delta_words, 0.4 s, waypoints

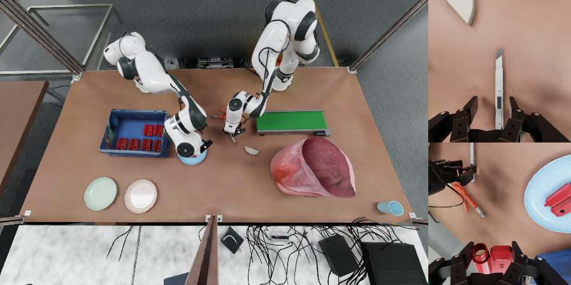R -101 851 399, 4 79 61, -71 45 -54, 66. L 110 1033 452, 3 100 -1, -91 2 -42, 54. Camera 1056, -1 94 34, 100 2 0

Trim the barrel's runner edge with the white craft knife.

R right 0 tipaway 0 close 40 L left 9 down 12 near 5 tipleft 2 close 1
